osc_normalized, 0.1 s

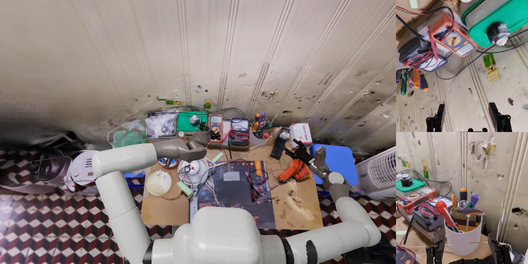R 485 -436 220, 80 57 -17, 58 -82 -3, 69. L 535 -18 342, 64 -27 -72, 59 77 24, 69. Camera 34 53 1361, 43 -1 -90, -3 -100 -1

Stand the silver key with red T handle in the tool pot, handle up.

done
